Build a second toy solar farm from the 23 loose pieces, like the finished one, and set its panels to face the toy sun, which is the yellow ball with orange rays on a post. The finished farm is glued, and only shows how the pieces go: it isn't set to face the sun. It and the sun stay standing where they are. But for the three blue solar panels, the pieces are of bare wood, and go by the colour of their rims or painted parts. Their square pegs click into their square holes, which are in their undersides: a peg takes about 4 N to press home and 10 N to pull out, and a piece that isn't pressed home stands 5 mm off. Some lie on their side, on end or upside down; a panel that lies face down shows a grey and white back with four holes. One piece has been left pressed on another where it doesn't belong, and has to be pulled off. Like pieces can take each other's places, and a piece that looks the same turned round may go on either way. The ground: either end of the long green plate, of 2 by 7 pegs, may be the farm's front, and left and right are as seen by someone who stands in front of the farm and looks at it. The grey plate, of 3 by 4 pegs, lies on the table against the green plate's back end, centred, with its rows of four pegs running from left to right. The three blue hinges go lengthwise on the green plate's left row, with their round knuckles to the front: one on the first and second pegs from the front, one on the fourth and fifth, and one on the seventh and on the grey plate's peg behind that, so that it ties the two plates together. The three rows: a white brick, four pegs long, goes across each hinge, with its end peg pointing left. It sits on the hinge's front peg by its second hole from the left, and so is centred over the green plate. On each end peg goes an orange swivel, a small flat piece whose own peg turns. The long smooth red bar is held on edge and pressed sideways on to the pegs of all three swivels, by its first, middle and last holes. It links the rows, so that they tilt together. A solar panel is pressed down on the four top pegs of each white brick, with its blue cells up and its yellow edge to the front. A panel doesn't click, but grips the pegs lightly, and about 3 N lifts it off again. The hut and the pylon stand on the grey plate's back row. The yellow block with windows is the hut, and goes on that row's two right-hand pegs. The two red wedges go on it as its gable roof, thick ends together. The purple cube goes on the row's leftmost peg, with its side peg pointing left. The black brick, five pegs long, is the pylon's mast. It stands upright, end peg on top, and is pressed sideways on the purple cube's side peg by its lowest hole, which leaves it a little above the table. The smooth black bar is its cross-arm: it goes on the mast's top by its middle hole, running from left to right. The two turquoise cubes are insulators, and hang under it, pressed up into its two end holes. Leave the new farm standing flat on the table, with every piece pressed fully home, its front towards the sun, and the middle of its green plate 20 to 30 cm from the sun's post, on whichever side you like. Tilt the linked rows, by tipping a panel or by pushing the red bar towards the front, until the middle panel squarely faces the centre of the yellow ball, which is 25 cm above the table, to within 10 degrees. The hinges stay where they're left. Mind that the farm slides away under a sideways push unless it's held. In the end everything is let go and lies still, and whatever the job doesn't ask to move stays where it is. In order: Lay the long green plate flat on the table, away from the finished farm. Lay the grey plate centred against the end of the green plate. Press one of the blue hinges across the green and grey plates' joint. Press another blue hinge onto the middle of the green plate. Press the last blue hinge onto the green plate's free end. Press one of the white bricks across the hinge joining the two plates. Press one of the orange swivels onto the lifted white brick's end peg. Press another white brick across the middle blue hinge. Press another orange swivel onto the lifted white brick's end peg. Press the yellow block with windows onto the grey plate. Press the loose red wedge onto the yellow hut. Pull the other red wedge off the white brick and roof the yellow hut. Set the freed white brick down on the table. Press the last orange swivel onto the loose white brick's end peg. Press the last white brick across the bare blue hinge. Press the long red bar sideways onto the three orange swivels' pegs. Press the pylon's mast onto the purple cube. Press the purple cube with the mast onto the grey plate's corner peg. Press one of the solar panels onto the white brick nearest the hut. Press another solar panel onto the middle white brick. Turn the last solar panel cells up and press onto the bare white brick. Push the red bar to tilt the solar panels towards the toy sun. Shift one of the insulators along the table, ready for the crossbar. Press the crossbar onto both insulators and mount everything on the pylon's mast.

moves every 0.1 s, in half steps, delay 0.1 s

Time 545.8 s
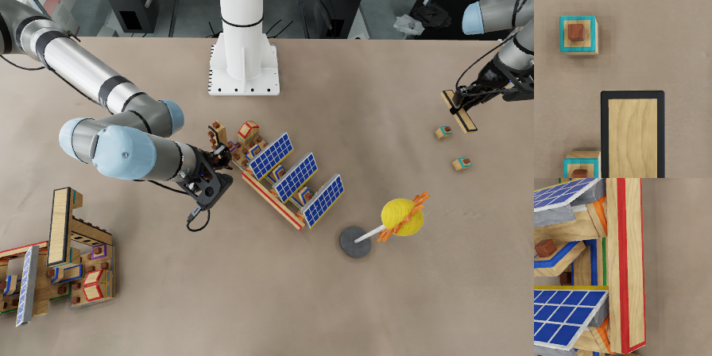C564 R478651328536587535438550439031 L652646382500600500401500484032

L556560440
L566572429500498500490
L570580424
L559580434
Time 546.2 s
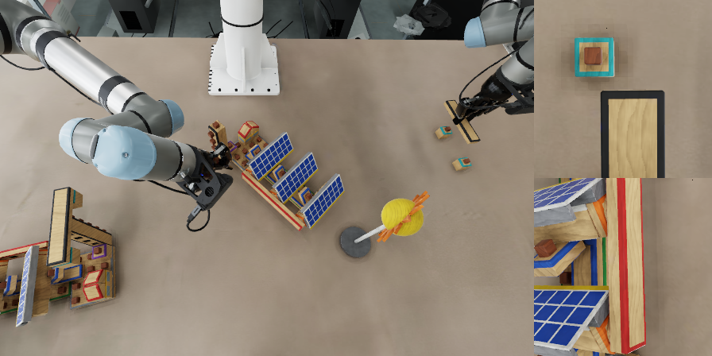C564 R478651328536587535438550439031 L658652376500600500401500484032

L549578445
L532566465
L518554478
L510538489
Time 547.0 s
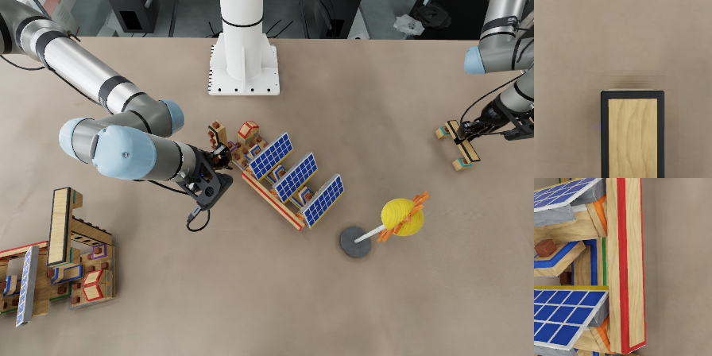C564 R478651328536587535438550439031 L665665368500600500401500483032

hold
hold
hold
hold
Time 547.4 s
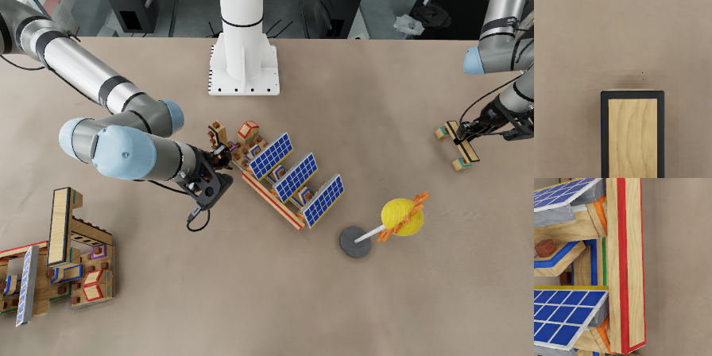C564 R478651328536587535438550439031 L665665368500600500401500483032

hold
L500500500
L500502500
L500504500
L500506500
L500508500
L499508498
L499508498
L499508498
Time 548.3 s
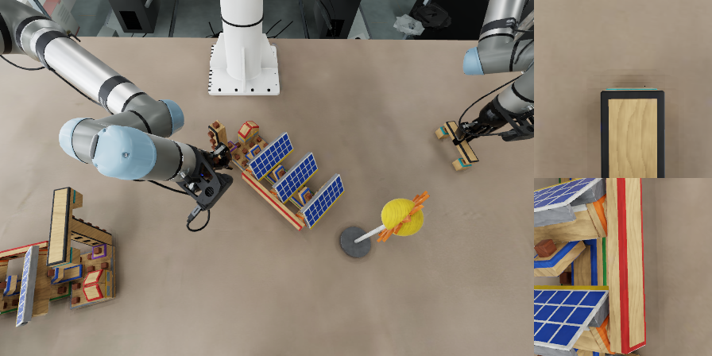C564 R478651328536587535438550439031 L665666368500600500401500483032

L499508498
L499508498
L499506498
hold
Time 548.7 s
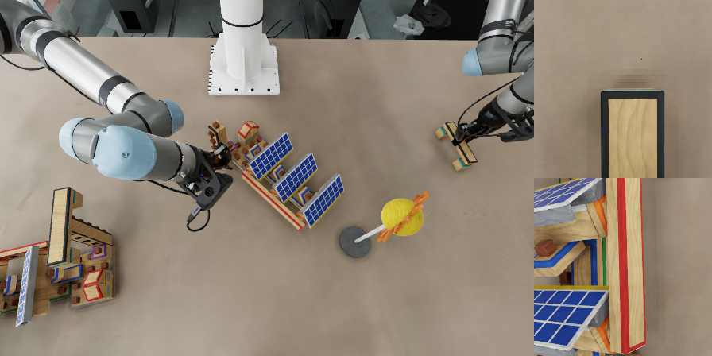C564 R478651328536587535438550439031 L665667368500600500401500483032

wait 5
L501502502
L501504502
L501504502
L501504502
L501506502
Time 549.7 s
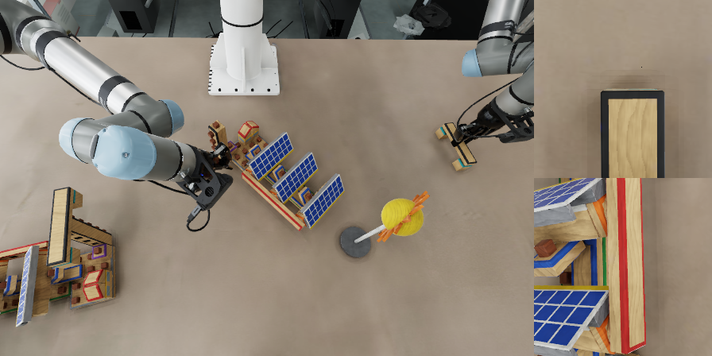C564 R478651328536587535438550439031 L665668368500600500401500483032

L501506502
L501506502
L501504502
L501504502
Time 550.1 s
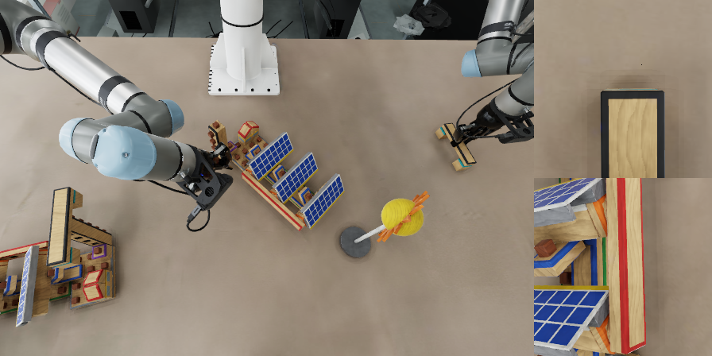C564 R478651328536587535438550439031 L665668368500600500401500483032

L504504503
L504504503
L504504503
L502504504
L503504505
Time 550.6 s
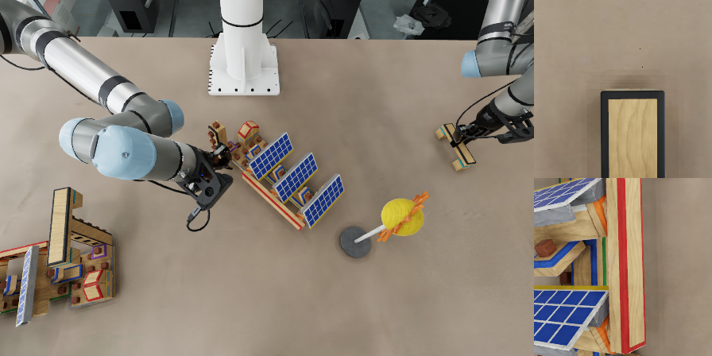C564 R478651328536587535438550439031 L665669368500600499401500483032

L503504505502498499490
L504504505
L500500500500500500490
hold
hold
L500498500
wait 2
R483490493494502496500 L500476500
R464480486486504493500 L500454500
R438476492455512479500 L487422502
R418474499425520467500 L476398500
R406478527399528455500 L431384500500506500490
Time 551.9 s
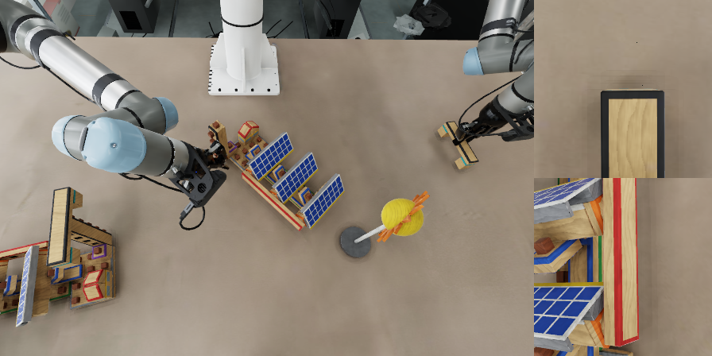C564 R474650327539588528439547437031 L665665368500600499401500483031

R403482557382532448500 L391376499500512500490
R404482588378534443500 L349380499500520500490
R407480611379534442500 L318384498500524500490
R405484640385534444500 L298396499500528500490
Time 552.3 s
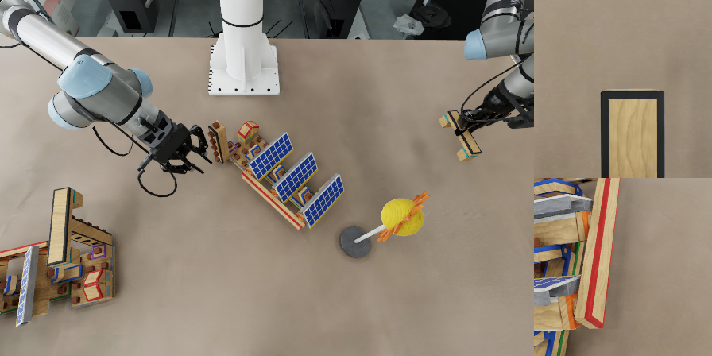C564 R464651332555582484438527426031 L653651367500600499401500487031

R401492665387534445500 L284404499500530500490
R402500680402530452500 L278414499500532500490
R400510690413528457500 L274420499500532500490
R404518679436522468500 L271426498500532500490
